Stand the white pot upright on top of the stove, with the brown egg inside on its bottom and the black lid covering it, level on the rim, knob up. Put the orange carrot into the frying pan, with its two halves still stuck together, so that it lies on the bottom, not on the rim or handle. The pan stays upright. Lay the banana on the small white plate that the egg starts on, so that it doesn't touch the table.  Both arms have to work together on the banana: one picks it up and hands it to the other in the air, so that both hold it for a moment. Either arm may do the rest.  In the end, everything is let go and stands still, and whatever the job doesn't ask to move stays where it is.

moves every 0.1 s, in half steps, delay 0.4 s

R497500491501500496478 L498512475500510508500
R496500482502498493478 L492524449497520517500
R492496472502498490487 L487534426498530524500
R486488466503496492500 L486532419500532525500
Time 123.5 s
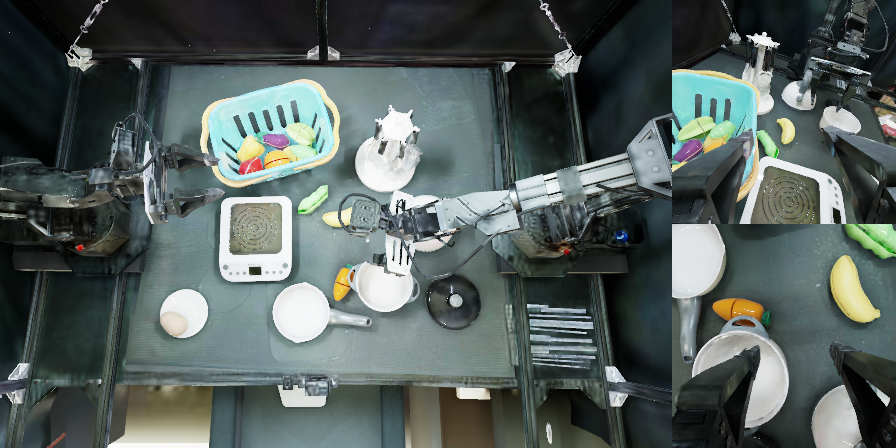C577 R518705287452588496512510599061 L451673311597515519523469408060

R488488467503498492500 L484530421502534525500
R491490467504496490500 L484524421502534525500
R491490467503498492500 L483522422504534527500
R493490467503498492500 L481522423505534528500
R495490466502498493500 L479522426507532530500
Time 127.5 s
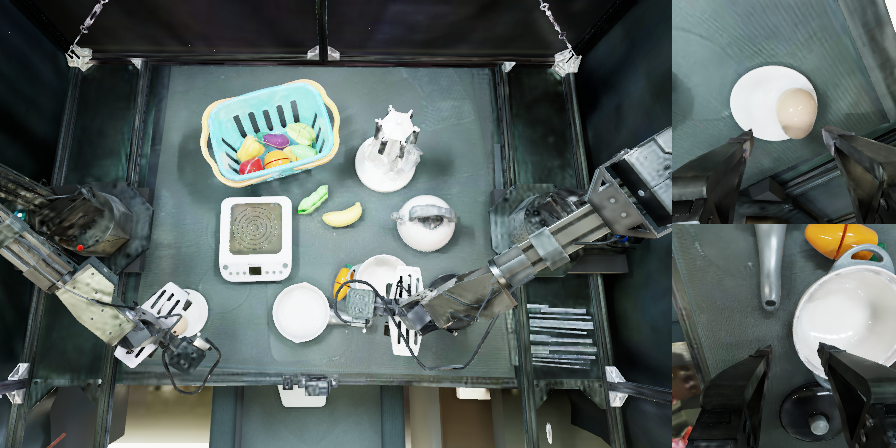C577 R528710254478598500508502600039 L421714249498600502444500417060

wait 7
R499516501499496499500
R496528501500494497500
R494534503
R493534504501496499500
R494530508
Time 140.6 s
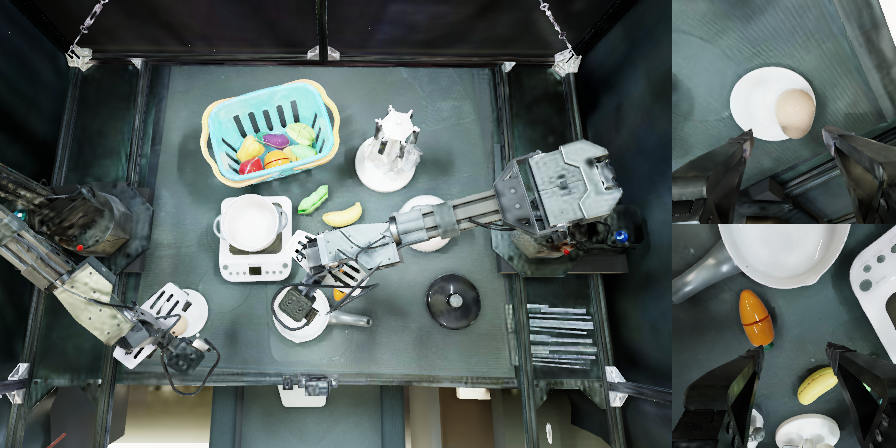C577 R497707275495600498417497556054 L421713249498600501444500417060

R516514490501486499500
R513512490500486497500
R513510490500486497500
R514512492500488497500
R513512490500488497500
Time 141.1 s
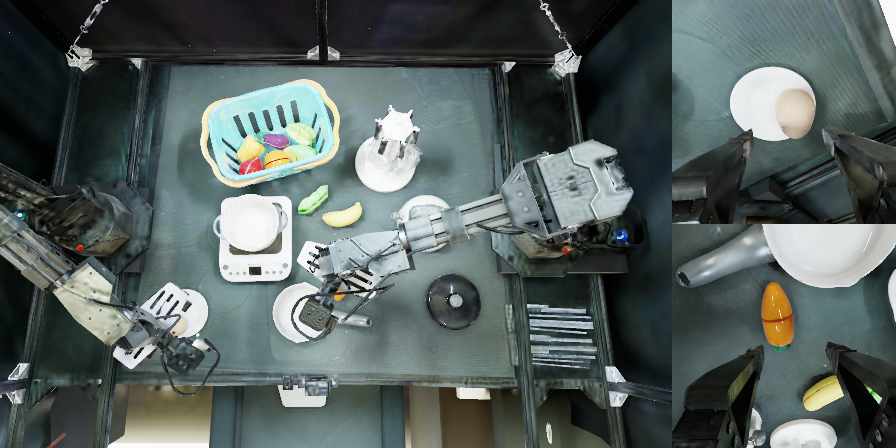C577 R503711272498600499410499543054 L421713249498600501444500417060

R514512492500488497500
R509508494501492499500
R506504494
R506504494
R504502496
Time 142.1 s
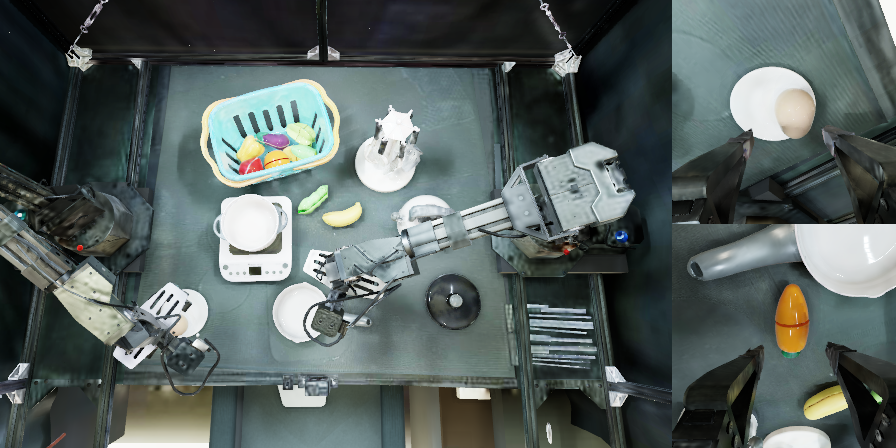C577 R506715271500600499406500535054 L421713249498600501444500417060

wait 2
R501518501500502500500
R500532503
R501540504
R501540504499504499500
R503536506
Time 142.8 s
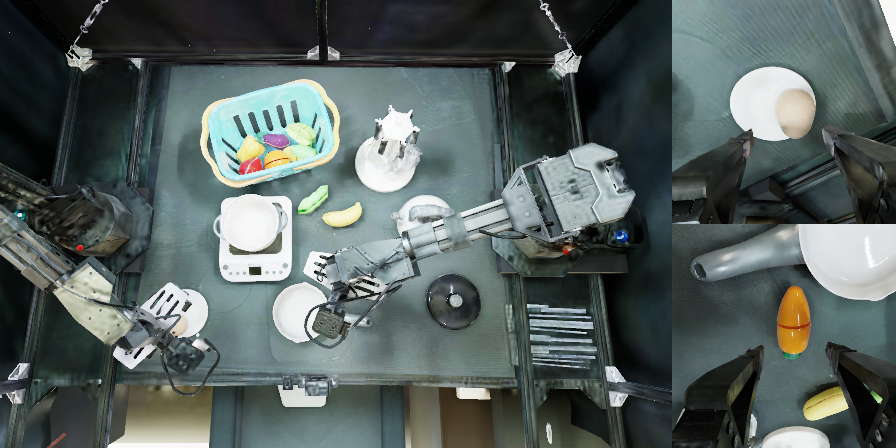C577 R506715271500600499406500534054 L421713249498600501444500417060

R503530506
R503528506
R503526506
R504528507
R503526509
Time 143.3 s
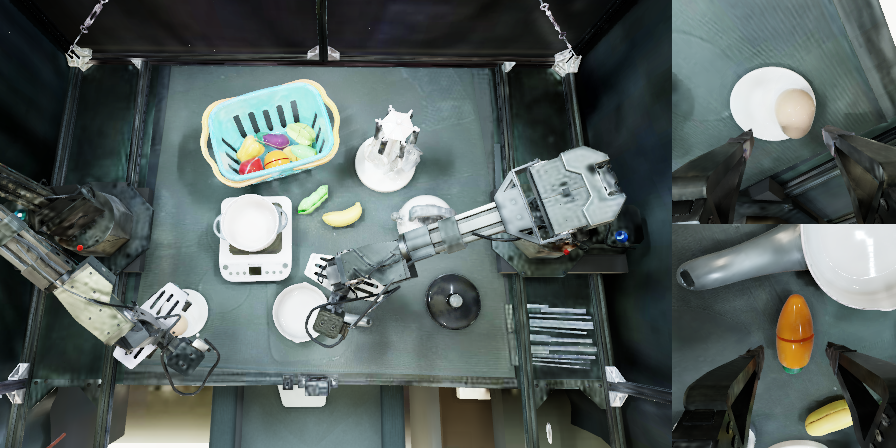C577 R506720270499600499406500534054 L421713249498600501444500417060

R501518507
R501514507
R501512507
R501510507
R501508507
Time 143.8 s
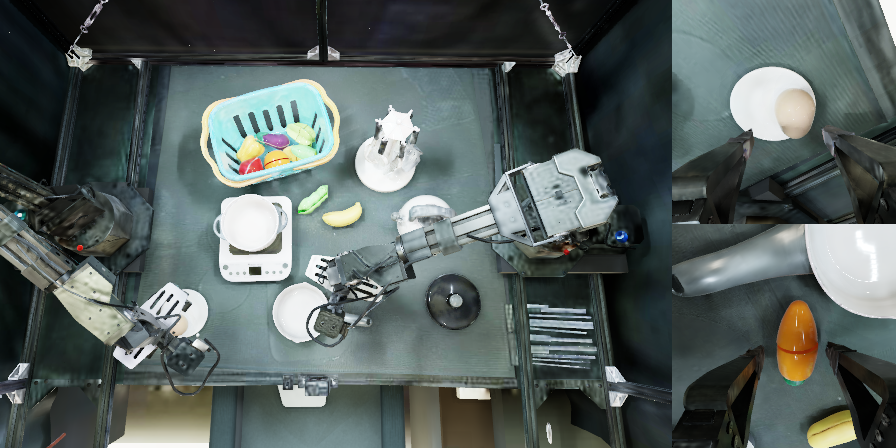C577 R506724270499600499406500534054 L421713249498600501444500417060

R501508507
R501504507
R499502504
R500504503
hold
hold
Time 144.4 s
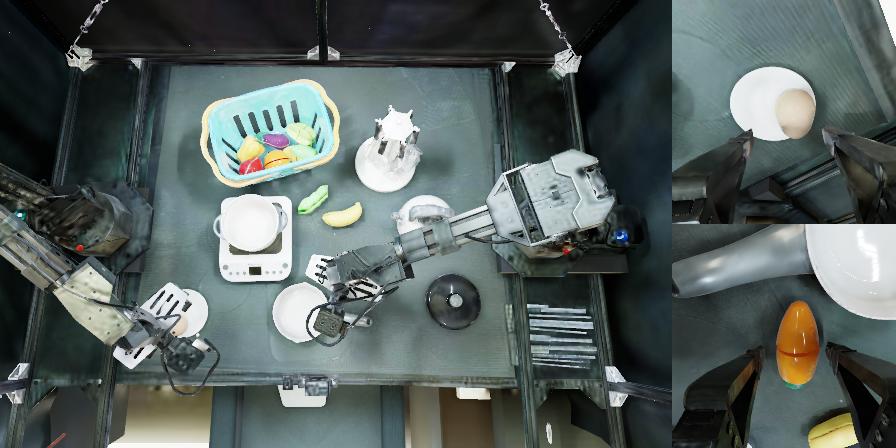C577 R506725271500600499406500534054 L421713249498600501444500417060

hold
R500500500500502500460
R501500499500502500460
R500500500500500500460
R501500499500500500467
R500500500500500500467
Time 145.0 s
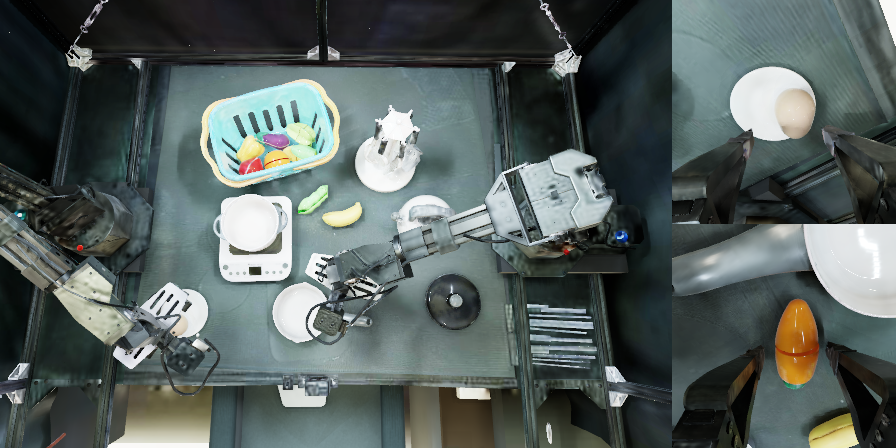C577 R507726271500600498406501535047 L421713249498600501444500417060

R500500500500500500467
R500464500
R500428500
R478406485500506503490
R452402471500512506490
R438432457500516506490
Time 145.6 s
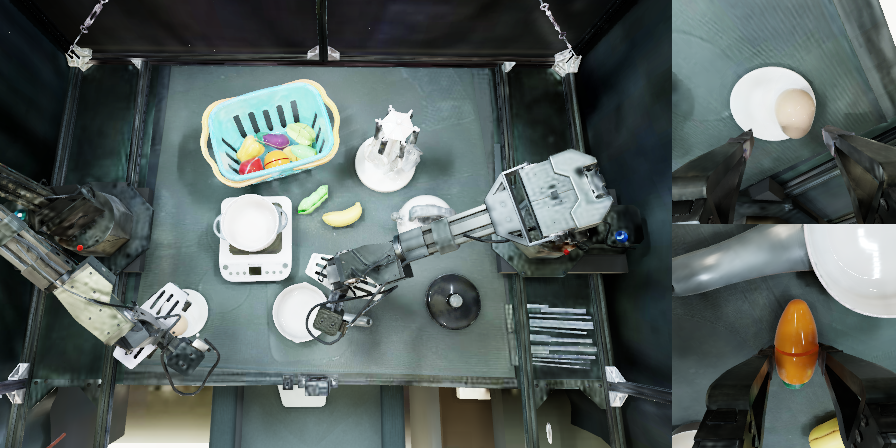C577 R507726271501600499406501535034 L421713249498600501444500417060

R432460447499518504490
R436488445500518503490
R446496450500518503490
R453496457500518503490
R468492467500510503490
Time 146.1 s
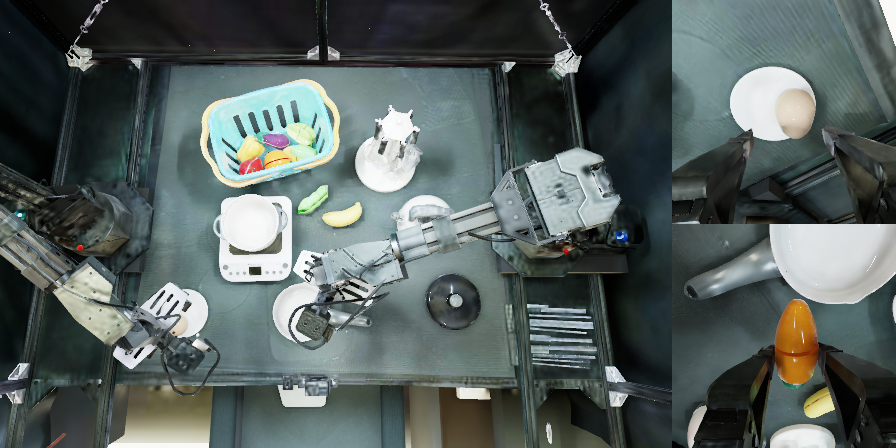C577 R501712268501600499410502544034 L421713249498600501444500417060

R474494476500508503490
R472494477499510504490
R472492474499510504490
R476490476499508504490
R479488476500508506490
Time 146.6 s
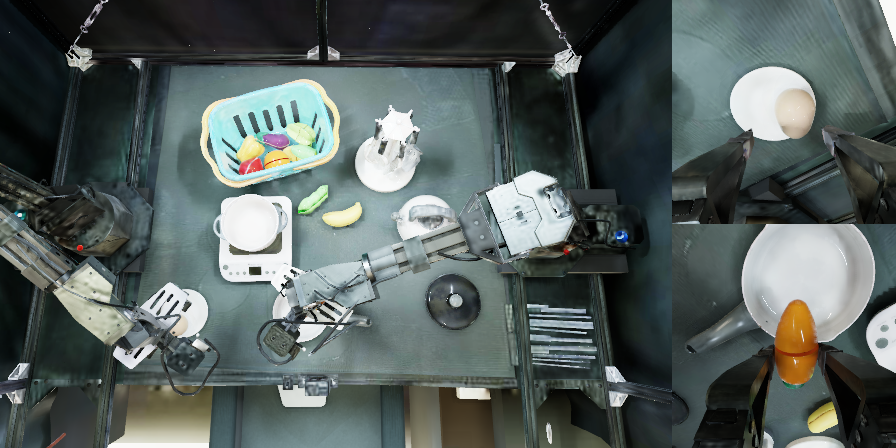C577 R492713261502600499417502556034 L421713249498600501444500417060

R481490477500506506490
R482490476499506504490
R481490477499506504490
R485488481
R492486483
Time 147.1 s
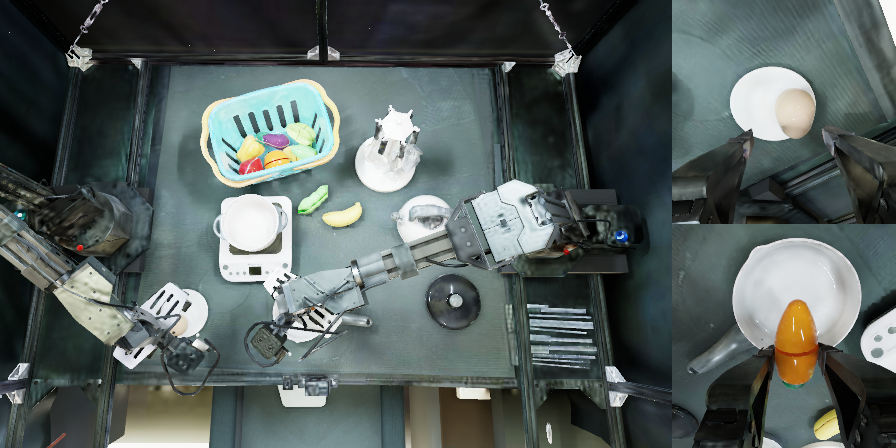C577 R488714259502600499422502562034 L421713249498600501444500417060

R493484487
R493484487
R493484487
R495486486
R495486489
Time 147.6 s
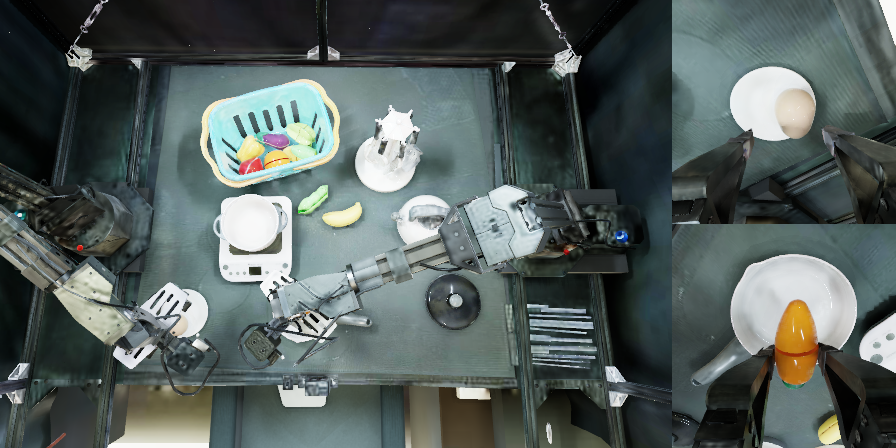C577 R486715257502600499425502566034 L421713249498600501444500417060

R497492491
R497494500
R499496501
R499496501
hold
R499496501
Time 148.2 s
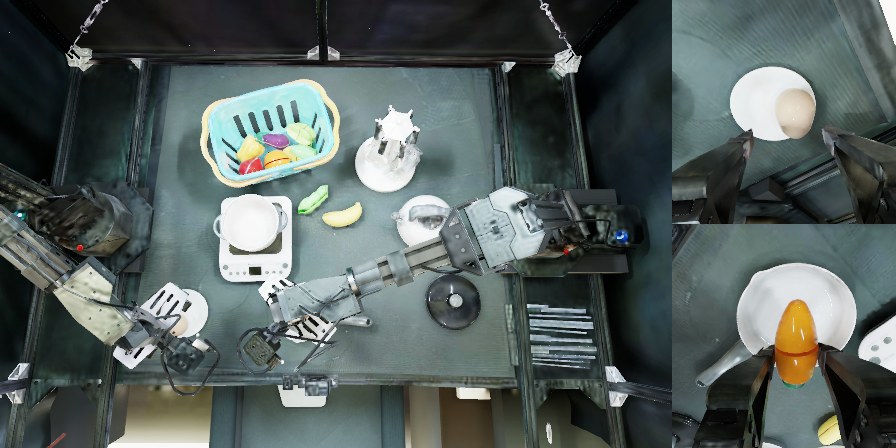C577 R486714255500600498424501565034 L421713249498600501444500417060

hold
R497494500
R499496499
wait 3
R499514499
R499530501
R499540501
R506548503
R507548504503500494490
R508546503503500494490
R508544506503500494490
R508542506503500494490
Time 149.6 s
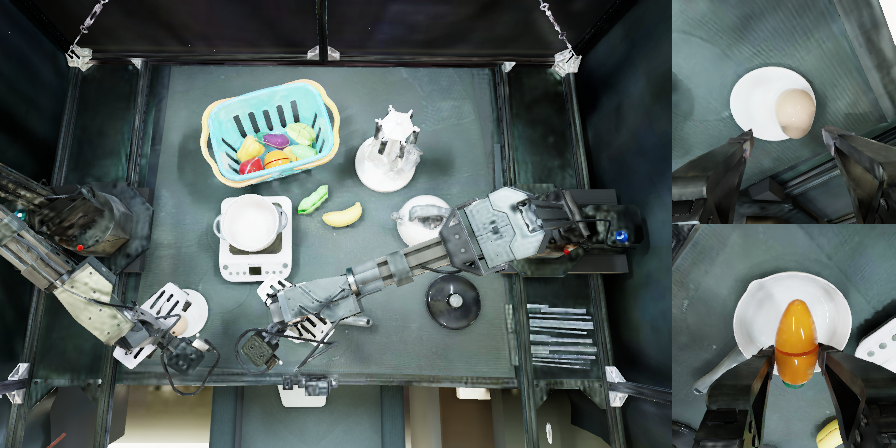C577 R484715255497600497424500565034 L421713249498600501444500417060

R508542503502500493490
R508542506502500493490
R508534503
R508528503
R510524504
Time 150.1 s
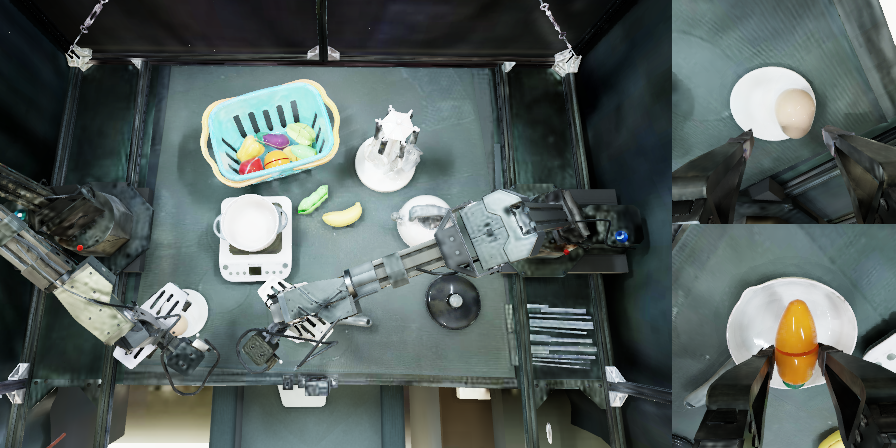C577 R484719255497600498424500565034 L421713249498600501444500417060

R510524504
R511524503
R510524504
R508518503
R504510501
R504506501
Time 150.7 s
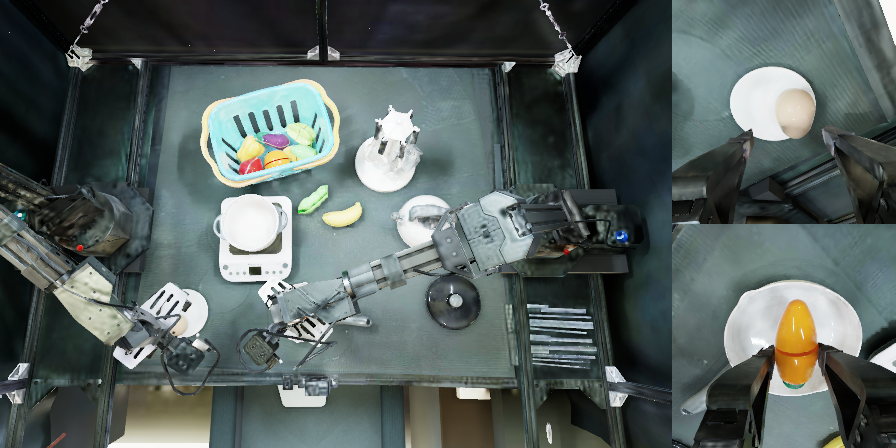C577 R484721255498600498424500565034 L421713249498600501444500417060

hold
hold
hold
hold
hold
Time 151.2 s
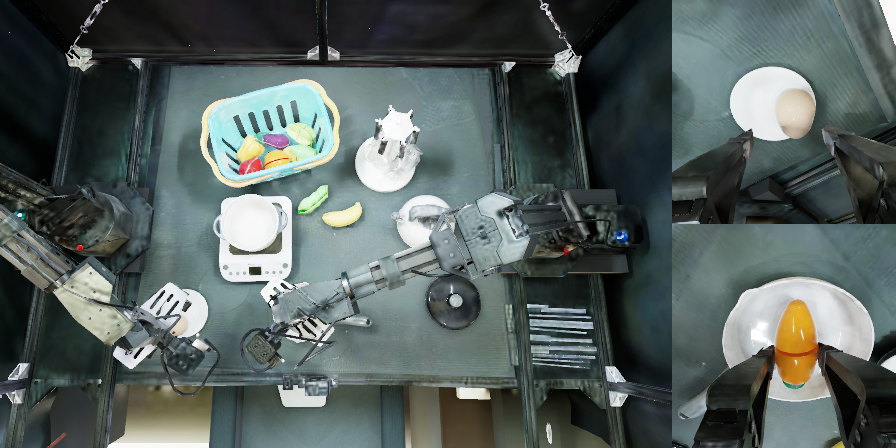C577 R485724255500600498424501565034 L421713249498600501444500417060

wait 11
R499498501501500501516
R499498499500500500516
R500498500500500500514
hold
hold
hold
hold
R499468499 L496514490499494499500
R499440499 L492530483499490499500
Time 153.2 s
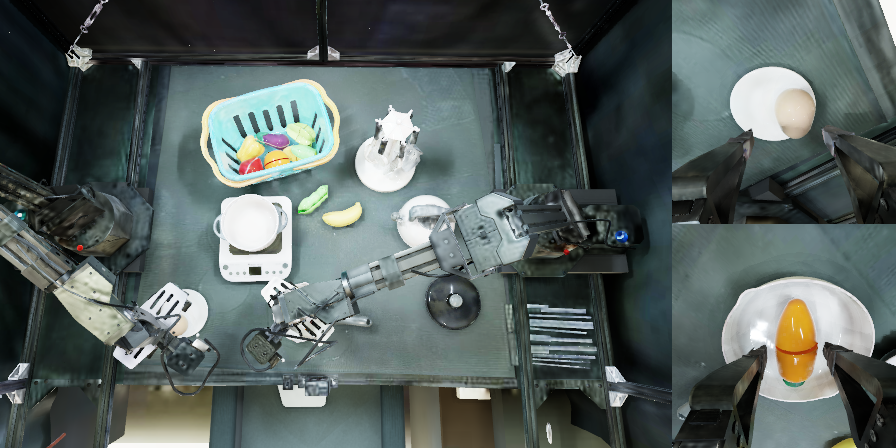C577 R485724255500600499424501565049 L421713249498600501444500417060

R494442500 L490528484500492500500
R504430501507512504500 L492542494
R517424506514522503500 L494558500
R532420510520528503500 L494546503
R544426508521528505500 L494524503
R555438511521528505500 L494510503
R561450514521526505500 L496506501
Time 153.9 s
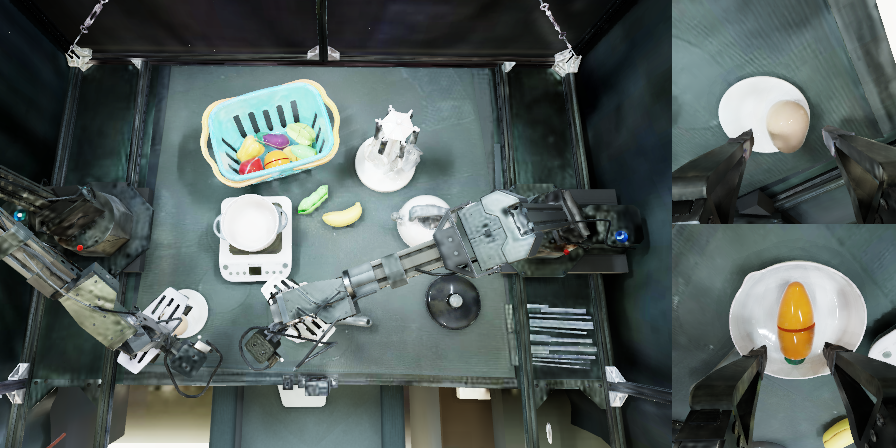C577 R487718257503600502427501569049 L421719246499600500448500415060

R541464511514516503500 L496506504
R537472509514514503500 L496506504
R537476509514516503500 L496504501
R538478508513516504500 L497502500
R531480503510510504500
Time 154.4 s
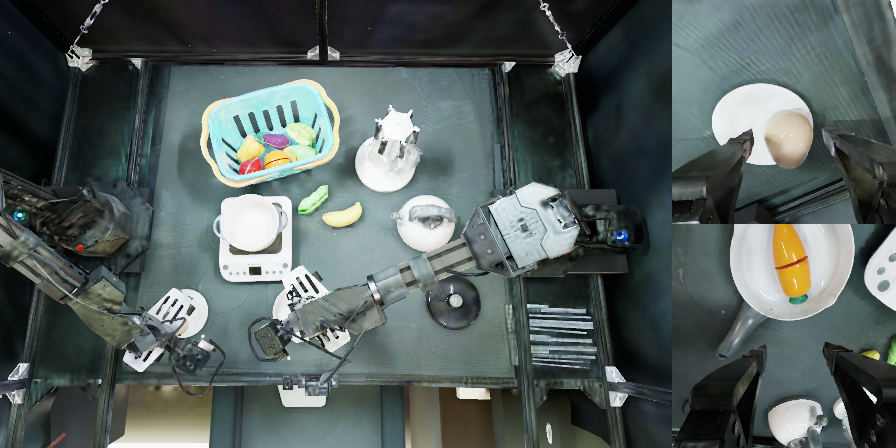C577 R497706260504599516444489582049 L420722246499600500448500414060

R525490503510510504500
R523496503508510503500
R520500503508508503500
R517498503508508503500
R518500502508508503500
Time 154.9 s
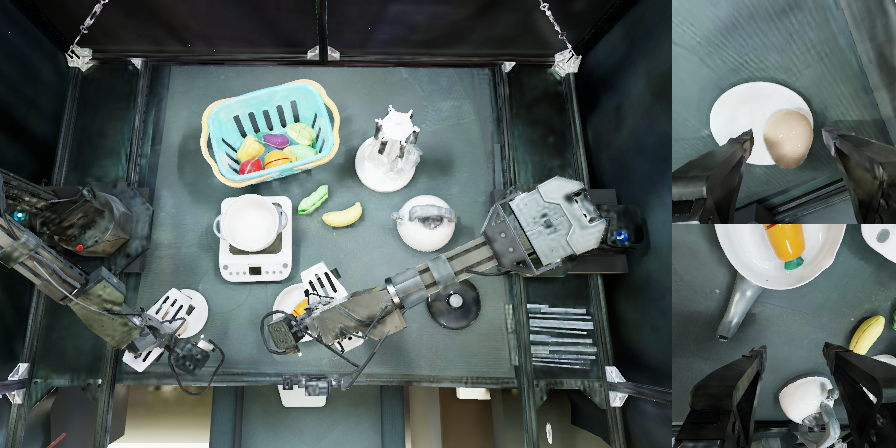C577 R503703262505597523454482587049 L420723247499600501448500415060

R517500503507506504500
R516498502507506504500
R508496500504504504500
R506496497
R501492496
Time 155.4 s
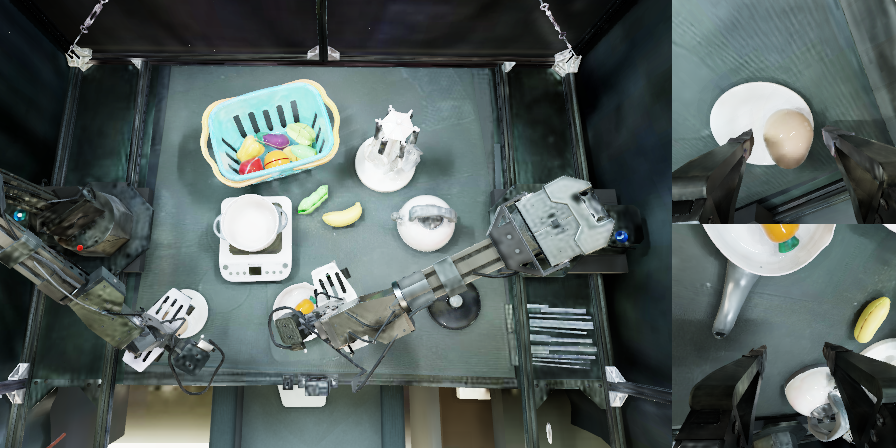C577 R507704264507596528460477589049 L420723247499600501448500415060

R501494496
R500494497
R501492496
R503494497
hold
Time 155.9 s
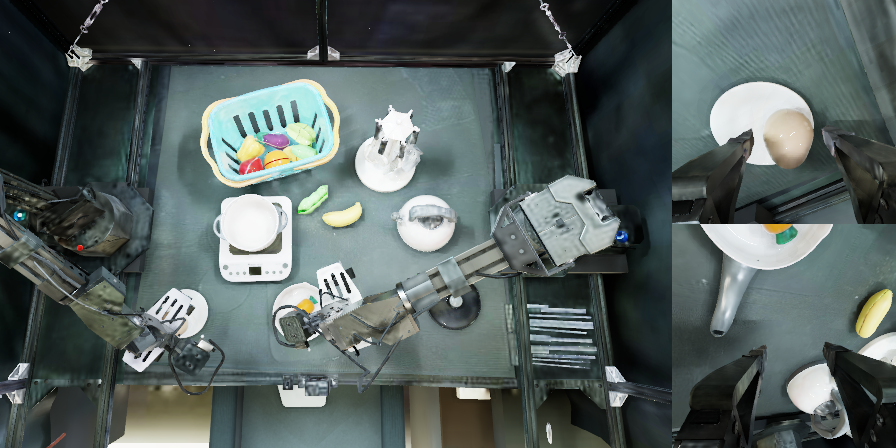C577 R509704264507595530462475589049 L420723247499600501448500415060

hold
hold
hold
L500500500500500500460
L500500500500500500460
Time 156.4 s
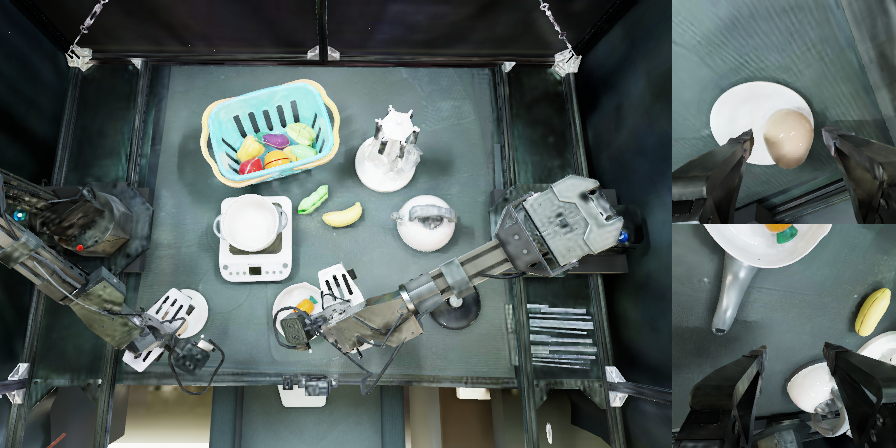C577 R509703264505595530462474589049 L420723247499600501448500415060

L499500501500500500460
L500500500500500500460
L501500499500500500460
L500500500500500500460
L506472506
L511446514
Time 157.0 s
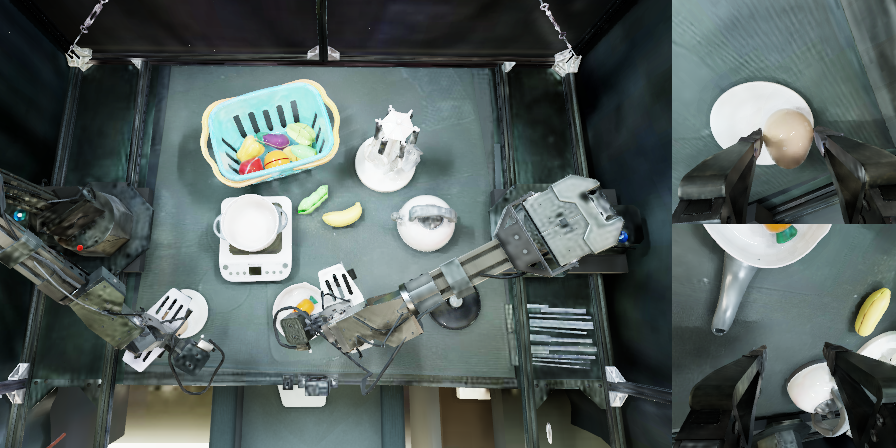C577 R509703264505595530462474589049 L420723247499600501448500415044

L526434527
L540438539
L547448549
L550454552
L551456553
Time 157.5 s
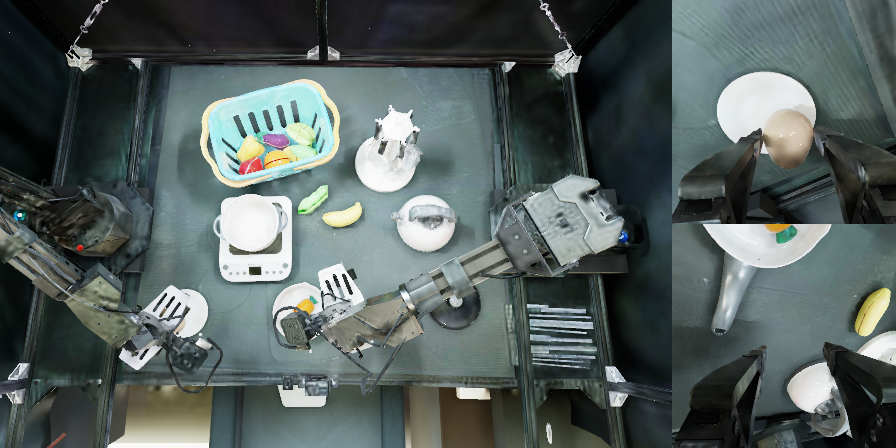C577 R509703264505595530462474589049 L420719249498600502447501415044

L551458553
L551458553
L550460555
L551460556
L551460556
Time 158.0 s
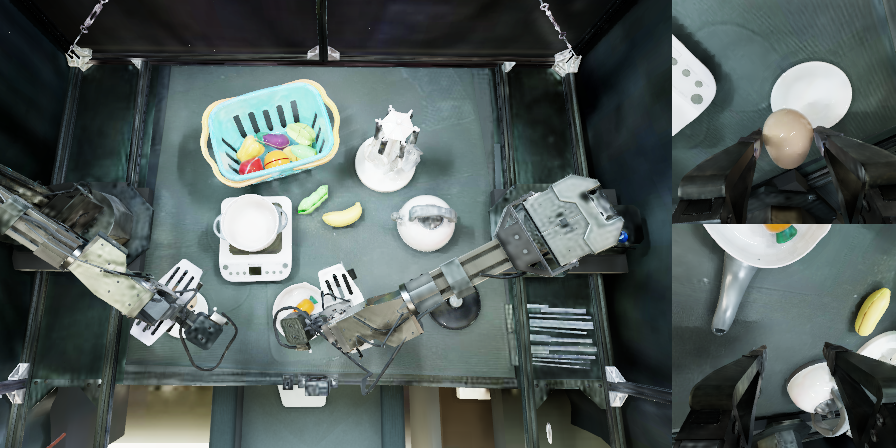C577 R509703264505595530462474589049 L428710260497600502447500415044

L553462557
L553462557
L553466560
L553468560
L553470560
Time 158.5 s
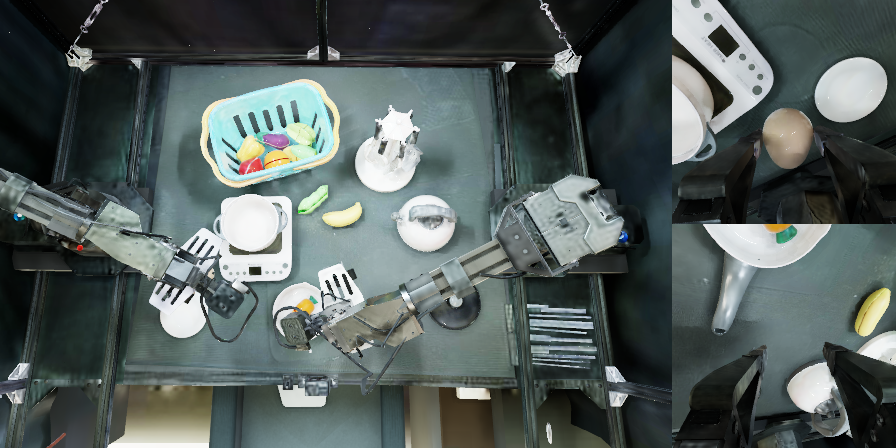C577 R509703264505595530462474589049 L437703272497600501447499415044

L551470559
L536480540
L532484536
L533484534
L533484537
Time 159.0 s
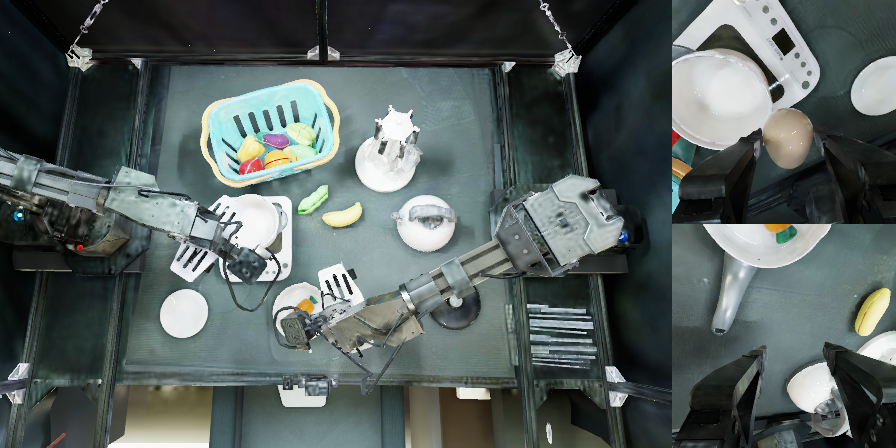C577 R509703264505595530462474589049 L447697285497600500447499415044

L526486527
L524492522
L521496519
L521496519
L521496519
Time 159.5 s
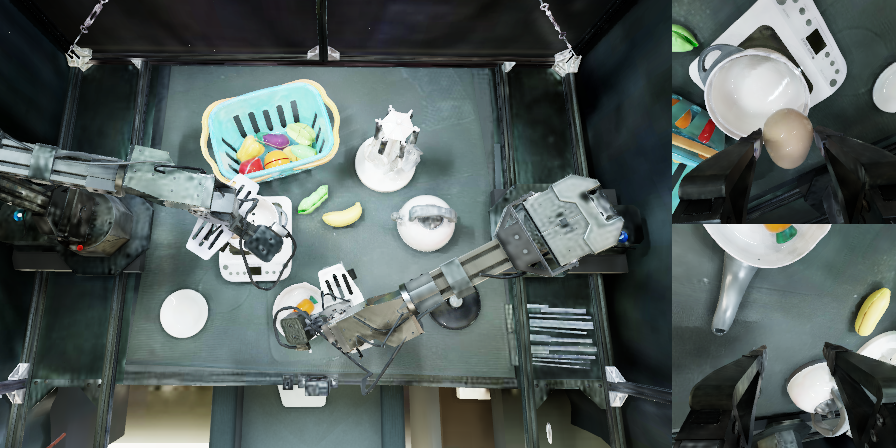C577 R509703264505595530462474589049 L453695293497600500448498415044

L520496517
L521496516
L521496516
L518496513
L513494510
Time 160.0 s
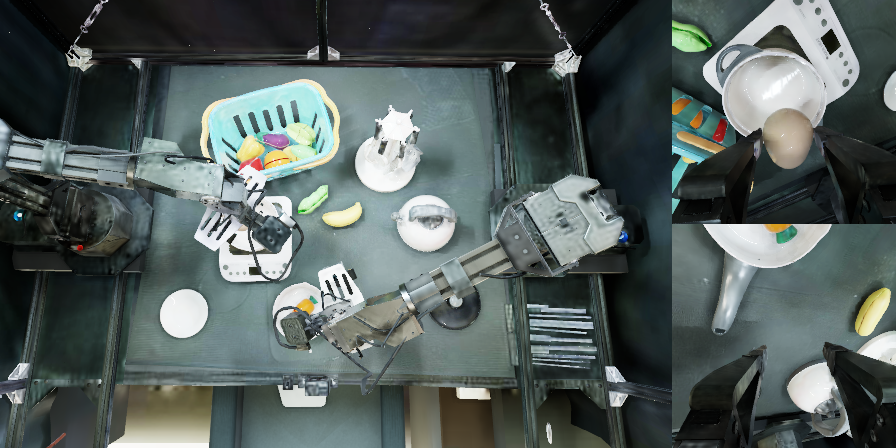C577 R509703264505595530462474589049 L456695296497600500448498415044

L510492504
L510492502
L511492503
L510492502
L507494502
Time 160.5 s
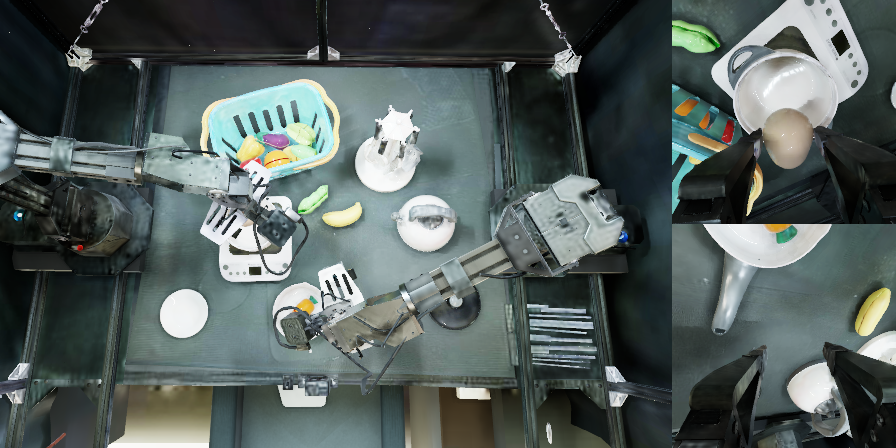C577 R509703264505595530462474589049 L457696298497600500448498415044

L504496501
hold
hold
hold
hold
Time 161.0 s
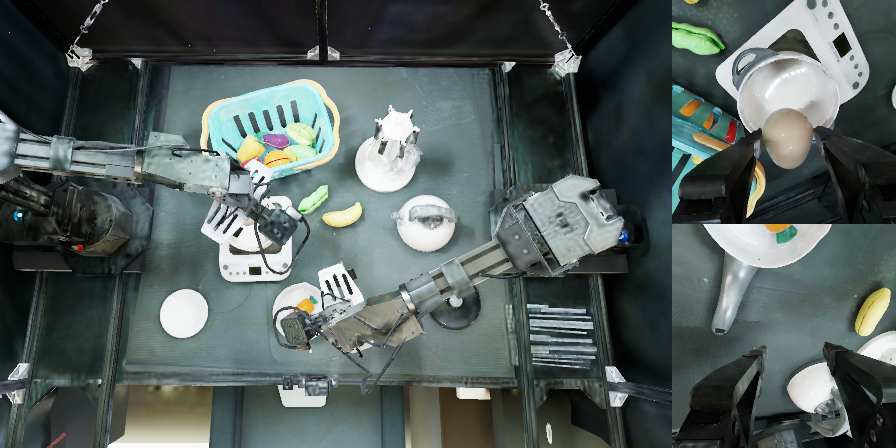C577 R509703264505595530462474589049 L458695299498600500448499415044

L504518493
L509534483
L504554485
L496562487
L492560491
L490542493
L489536494
L490534493
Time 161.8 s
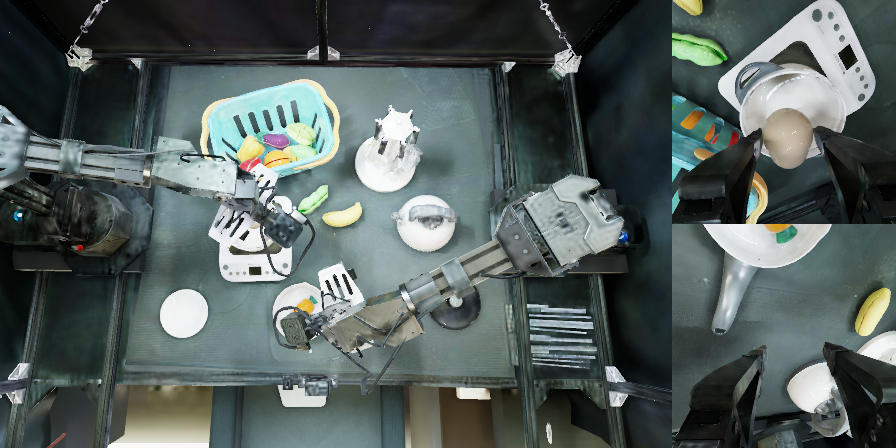C577 R509703264505595530462474589049 L461700298500600500448500415044

L489534494
L487530493
L487528493
L489528494
L487528493
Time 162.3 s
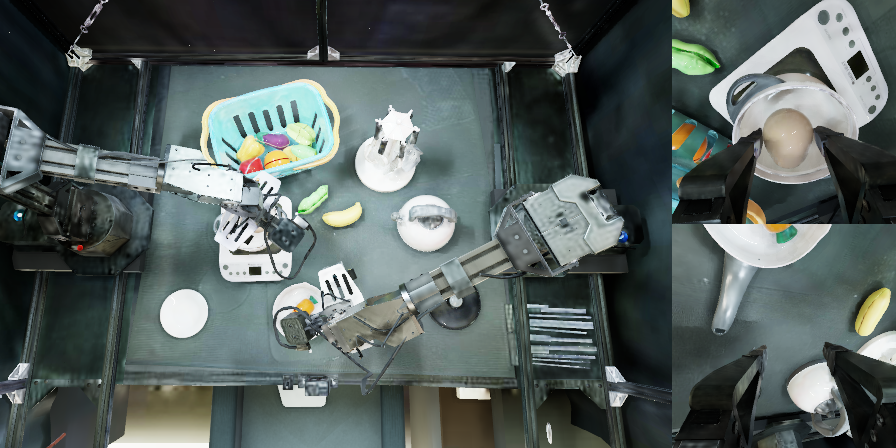C577 R509703264505595530462474589049 L461707298500600499448500415044

L487526493
L487520493
L486514494
L486510494
L486510494
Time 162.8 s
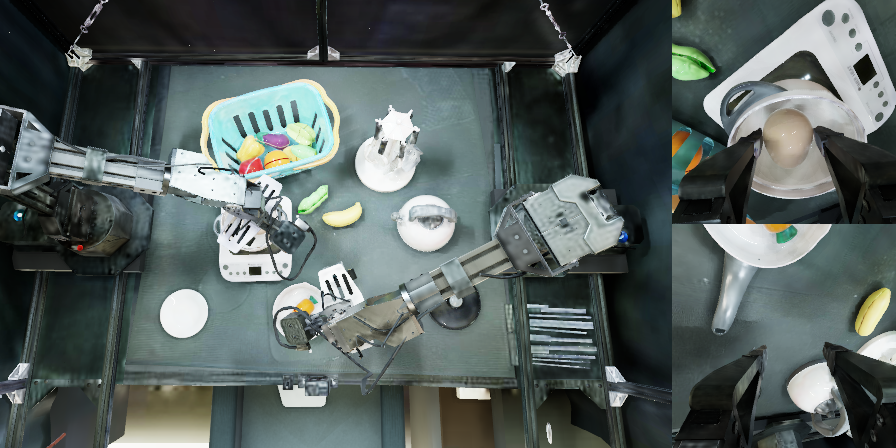C577 R509703264505595530462474589049 L461711298500600499448500414044

L486510494
L486510494
L492508494
L494504497
hold
hold
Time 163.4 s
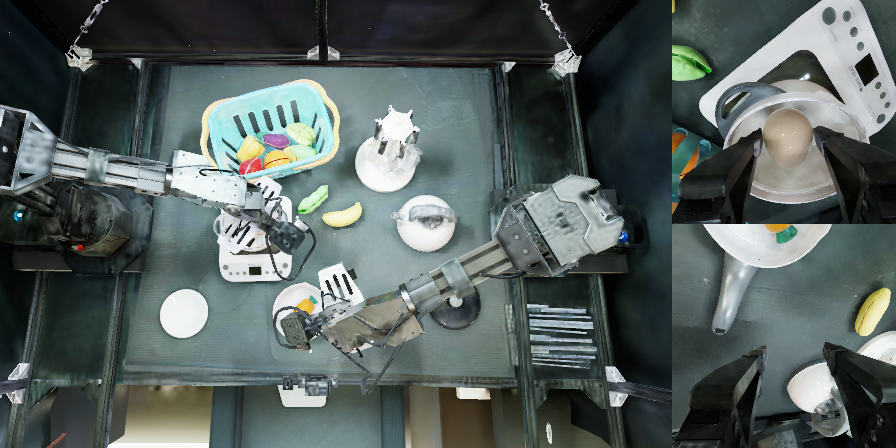C577 R509703264505595530462474589049 L460713297500600499448499414044

hold
hold
L500500500500500500514
L503500500501500499510
L500500500500500500508
hold
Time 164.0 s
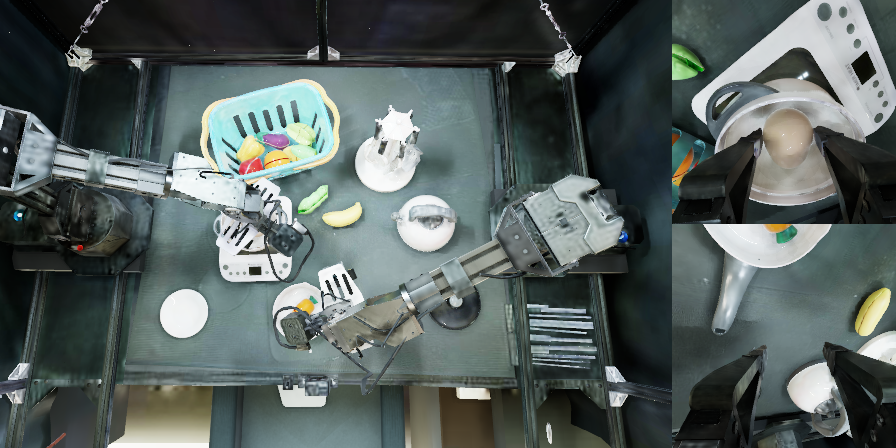C577 R509703264505595530462474589049 L459713297498600499448499415044

hold
hold
L500470500
L499440501
L504428501
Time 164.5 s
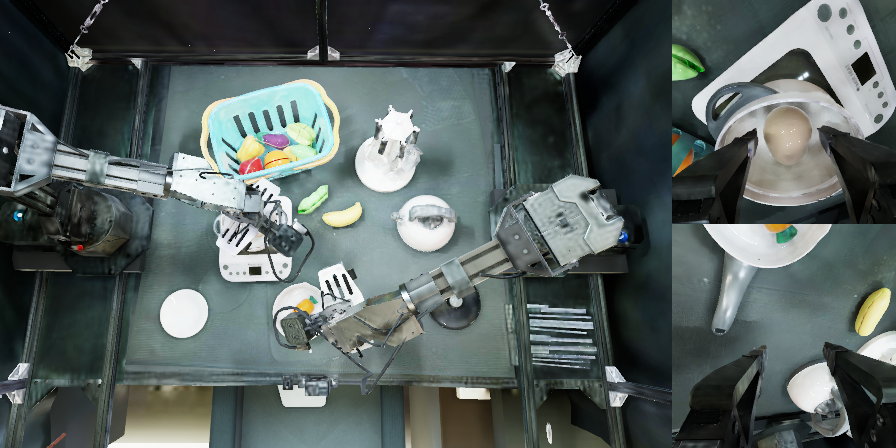C577 R509703264505595530462474589049 L459713297499600500448499414053

R495504524 L503420500506512497500
R491506551499500501500 L499418496509526497500
R488506571499500504500 L482428487511538500500
R486506583 L469440483513542502500
R486508580497500506500 L461454482514544503500
R487510579 L452466479514544506500
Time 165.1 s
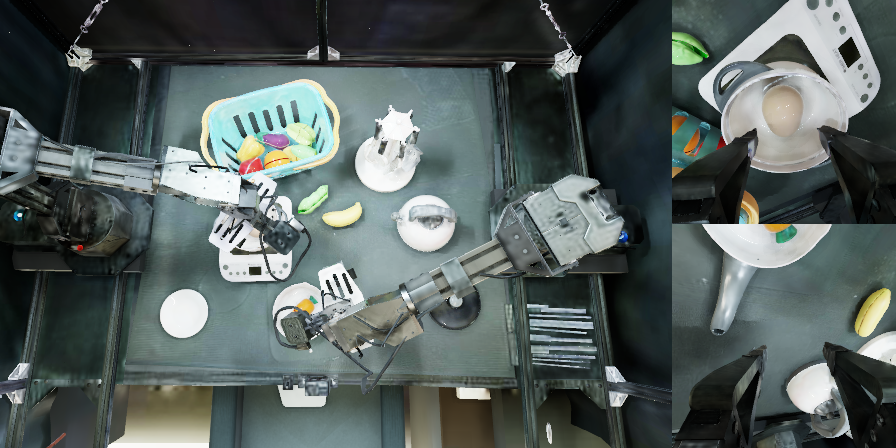C577 R509704265505595530462474589049 L457704297495600501445498416053

R487510579497500506500 L445480481514544509500
R490512579 L441488482514544512500
R494508551 L461494488510530507500
R494510545499500504500 L470506492508526506500
R495510544 L479518495507526507500
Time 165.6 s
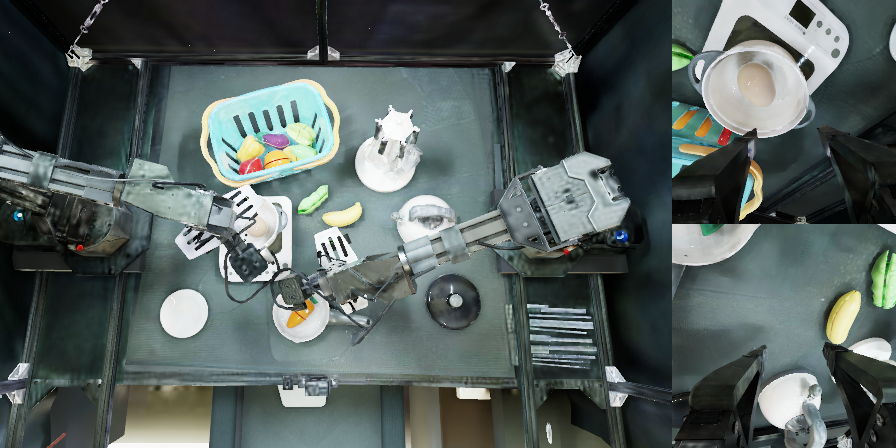C577 R506706282502596529463474589049 L449695293493599512422502438053

R494512545 L479520495507526507500
R495506535 L487512493504518504500
R497510525499500501500 L494506497503510503500
R497514523
R498514521
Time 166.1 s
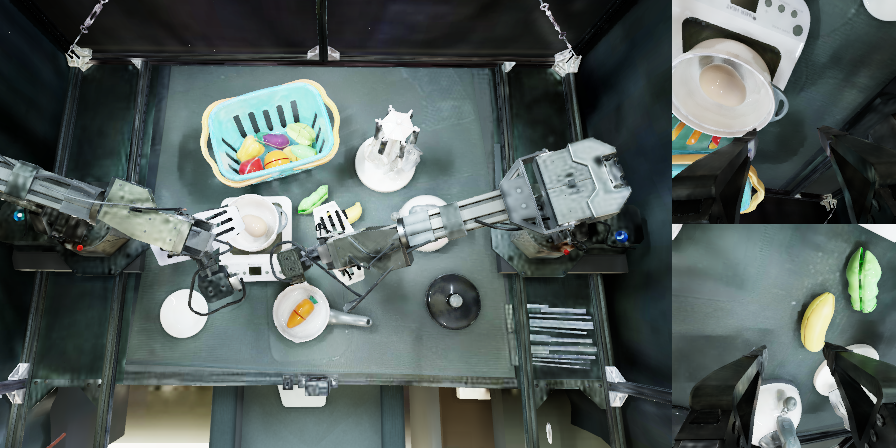C577 R504709293499596528463474589049 L441696291490597521409500458053

R498514521499500501500
R500516520
R501516518
R500516520
R500514514
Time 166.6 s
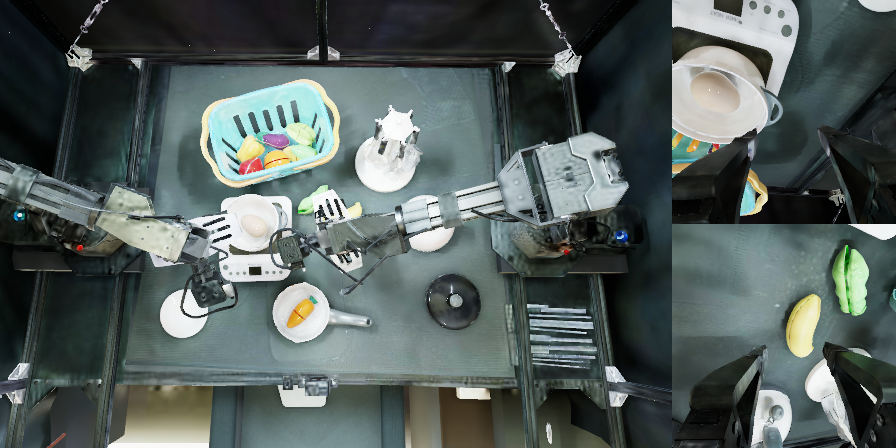C577 R503711298498596528464474589049 L440697290490597523407499463053

R501514513
R501512507
R504512507
R504512504
R504512504
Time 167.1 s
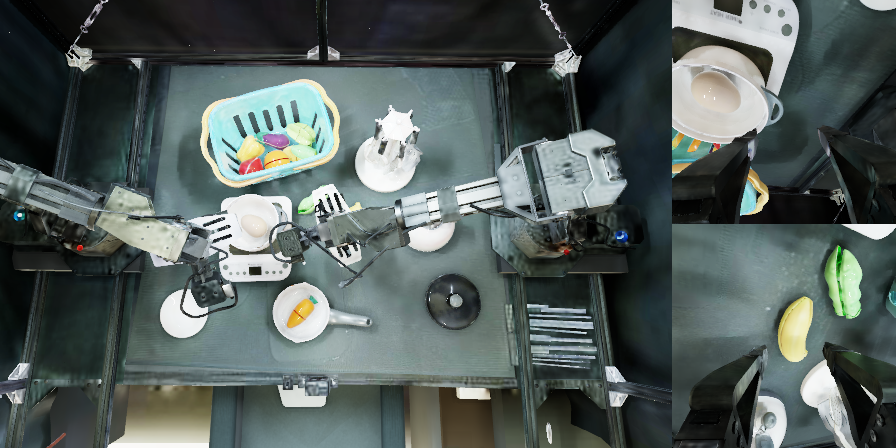C577 R502712301497596527464473589049 L440697290490597523407499464053

R503508503
R503506503
hold
hold
hold
